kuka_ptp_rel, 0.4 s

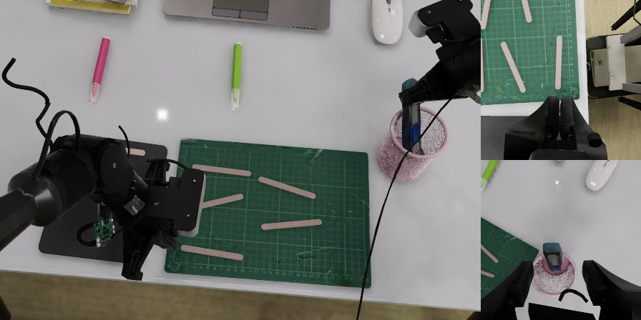R joints -3 108 -99 11 64 -30, 441 -261 167, 28 17 -95, 49 -87 -1, 56. L joints -28 101 -59 -22 53 80, 241 88 65, -6 -33 -94, -99 12 2, 0. Camera -2 6 853, 42 -1 -91, 5 -100 4

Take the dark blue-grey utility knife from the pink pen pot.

R: PTP_REL {A1 1.72, A2 2.10, A3 6.18, A4 -0.23, A5 -8.83, A6 1.86}
R: GRIP(54.8)
L: PTP_REL {A1 -5.49, A2 3.82, A3 -0.13, A4 -1.87, A5 -6.43, A6 -2.06}
